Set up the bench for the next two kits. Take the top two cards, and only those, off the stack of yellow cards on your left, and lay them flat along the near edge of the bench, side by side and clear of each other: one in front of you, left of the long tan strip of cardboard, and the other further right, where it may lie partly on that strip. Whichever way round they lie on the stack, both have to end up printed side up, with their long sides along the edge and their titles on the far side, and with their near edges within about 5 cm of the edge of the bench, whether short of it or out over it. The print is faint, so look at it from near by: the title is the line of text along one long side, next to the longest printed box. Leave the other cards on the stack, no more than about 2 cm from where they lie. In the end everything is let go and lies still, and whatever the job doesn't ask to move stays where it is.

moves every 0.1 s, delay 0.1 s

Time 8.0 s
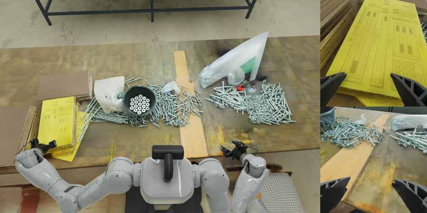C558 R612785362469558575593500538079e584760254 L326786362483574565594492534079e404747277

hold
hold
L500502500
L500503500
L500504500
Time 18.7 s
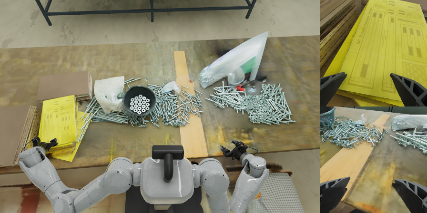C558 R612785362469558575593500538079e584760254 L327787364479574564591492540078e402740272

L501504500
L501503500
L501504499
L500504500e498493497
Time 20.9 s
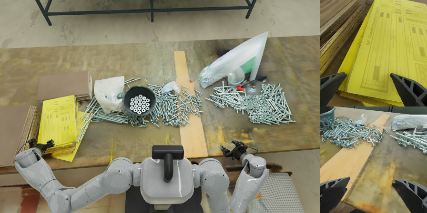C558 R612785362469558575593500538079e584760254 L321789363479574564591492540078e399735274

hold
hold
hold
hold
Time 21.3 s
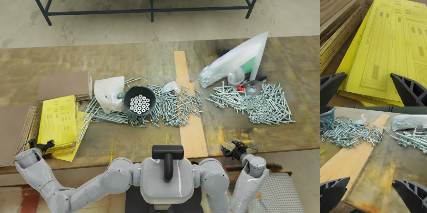C558 R612785362469558575593500538079e584760254 L322789363479574564591491540078e399735273

L502499501
L504499501
L508500501
L510501501
L512500502
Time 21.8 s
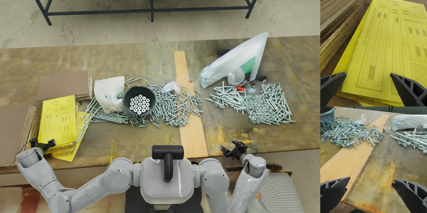C558 R612785362469558575593500538079e584760254 L324788364479574564591492540078e400736272

L513500502
L511500501
L509500501e502497493
L505500501e500495495
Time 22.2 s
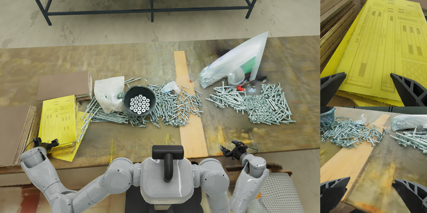C558 R612785362469558575593500538079e584760254 L328788364479574564591492540078e401737270

L502501498
hold
hold
hold
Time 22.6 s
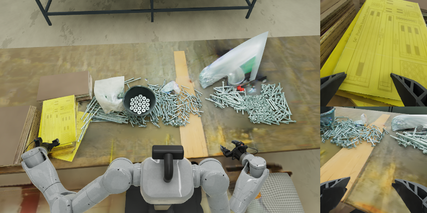C558 R612785362469558575593500538079e584760254 L329788364479574564591492540078e401736269

hold
L491499499
L482497497
L471499494
L465503490
L471506489
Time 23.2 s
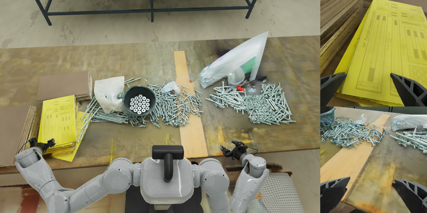C558 R612785362469558575593500538079e584760254 L321787364479573565592491539078e398733273

L480507491
L496505497
L506502501
L514501504
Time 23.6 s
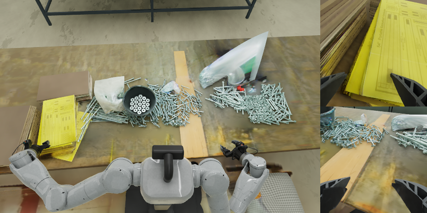C558 R612785362469558575593500538079e584760254 L316789362479574564591492540078e396731276

L516500504
L514500504
L511499503
L506500502
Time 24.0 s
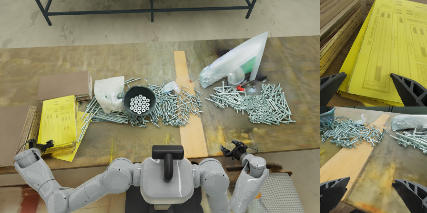C558 R612785362469558575593500538079e584760254 L321789363479574564591492540078e398733273

L502501500
hold
hold
L503501500
L505501500
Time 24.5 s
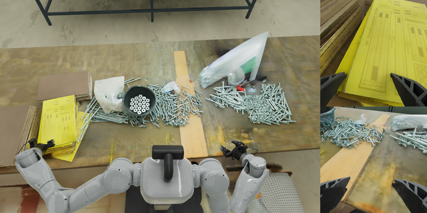C558 R612785362469558575593500538079e584760254 L322789363479574564591492540078e398733272

L508500501
L510499502
L512500503
L513500503
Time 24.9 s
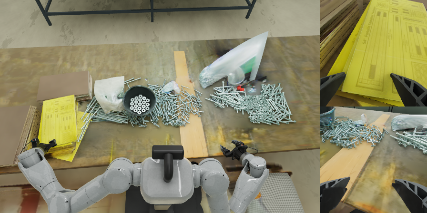C558 R612785362469558575593500538079e584760254 L325789364478574564591492540078e400735271

L511500502
L508499502
L504499501e500495496
L502499501e499494497
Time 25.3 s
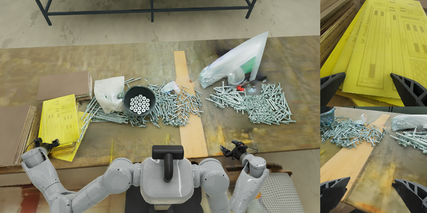C558 R612785362469558575593500538079e584760254 L329789364479574564591491540078e401736269

hold
hold
hold
L506493493501503505500
L513487485503506510500
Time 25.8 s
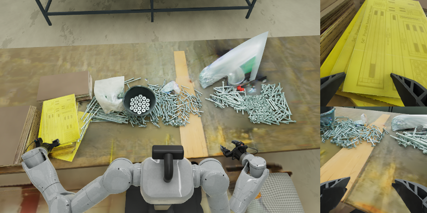C558 R612785362469558575593500538079e584760254 L330788364478573565592493539078e403735266

L528491475505513525486
L539495471507519538486
L548505476504519544479
L548511485501515546486
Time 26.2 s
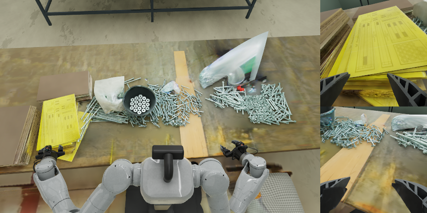C558 R612785362469558575593500538079e584760254 L339784355464555575592532522063e417737249

L554514496499512545481
L556514501497509545487
L557514510495504543481
L540510510497501525487e522518500
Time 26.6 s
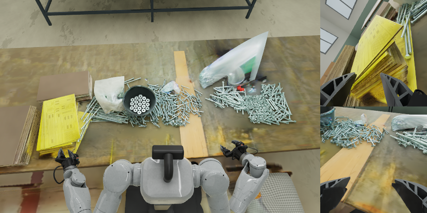C558 R612785362469558575593500538079e584760254 L360787353444521580543590506037e434741240

L544508515497501526493e520523506
L537503525495498533493
L542510540495497526493
L523504537498498514495
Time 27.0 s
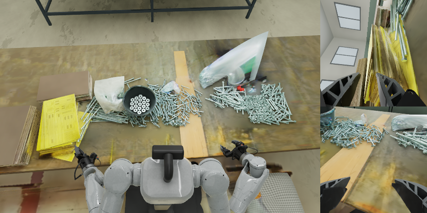C558 R612785362469558575593500538079e584760254 L374789362438502578503600500025e439750243

L511503528500500504500
L502502513
L501501505
hold
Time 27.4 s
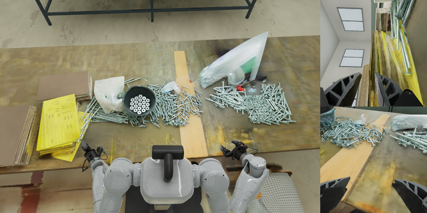C558 R612785362469558575593500538079e584760254 L377789369438500578500600500023e438756249

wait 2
L497501504
L495501507
L490500513
L486499517
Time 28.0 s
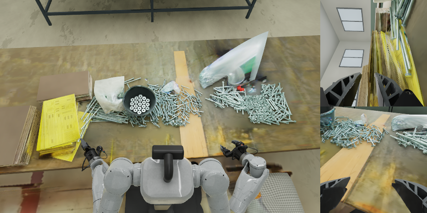C558 R612785362469558575593500538079e584760254 L376790371438500578500600500023e437757251

L486498517500500500495
L488499515500500500495
L492500509500500500487
L496499505501500500489
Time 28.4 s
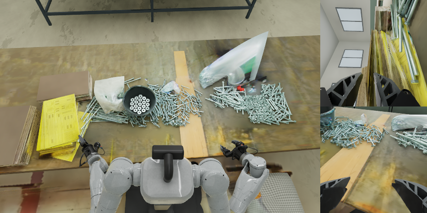C558 R612785362469558575593500538079e584760254 L371790377438500578500600499017e433759255

L498500502500500500487
L499499501500500500493
hold
hold
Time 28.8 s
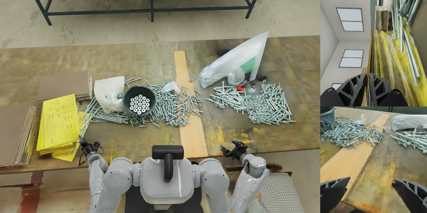C558 R612785362469558575593500538079e584760254 L371790378438500578500600500003e433759256

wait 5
L500490500
L500480500
L500464500
L500454500
L501457501
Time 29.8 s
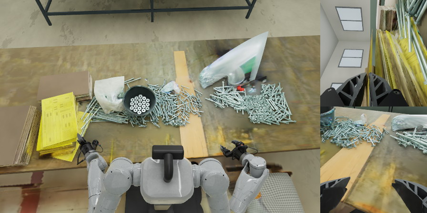C558 R612785362469558575593500538079e584760254 L370781378438501578501600499003e431757254

L501467501
L501484500
L500494500
hold
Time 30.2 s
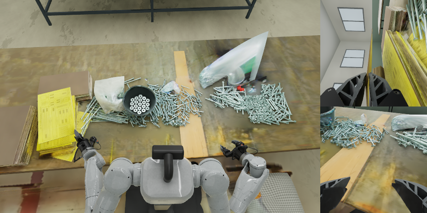C558 R612785362469558575593500538079e584760254 L371770378438500578500600500003e430753251

hold
L506500499501503500499
L512500498501507501499
L525500495502515501499
L537500492503522502499
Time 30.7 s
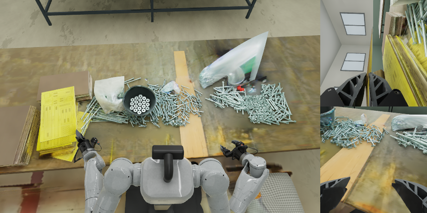C558 R612785362469558575593500538079e584760254 L375769378445498584499600502003e430751249

L548501488504527502499
L554503487504531502499
L558504487503532502499
L559505486503532501499
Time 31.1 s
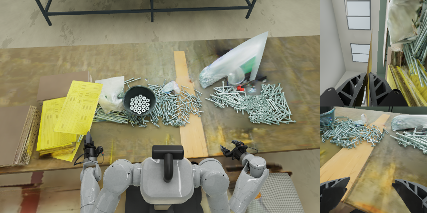C558 R612785362469558575593500538079e584760254 L396768374484490598499599510003e428740243

L563505486503533500499
L565506486503533499499
L568507486502532499499e482498512
L570508486501532499499e482502515
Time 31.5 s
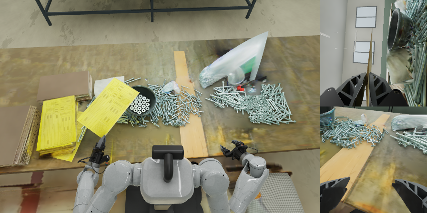C558 R612785362469558575593500538079e584760254 L423769369531484594504599515003e420734245

L570506486501530499499
L571507486501528499499
L572509486499526499499
L572510486499525500499
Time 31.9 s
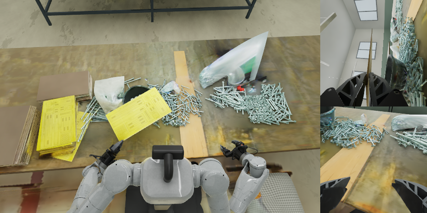C558 R612785362469558575593500538079e584760254 L455773362570484570511599512003e412736253

L571514486499522501499
L571517486498519502499
L569522487497515503499
L567526487497513504499
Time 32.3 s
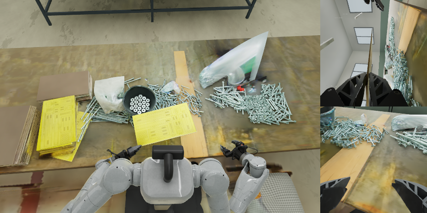C558 R612785362469558575593500538079e584760254 L483781356587490549509599506003e410743260

L564532488497508505499
L562534489496504506499
L562536489496502505499
L561536489497501504499
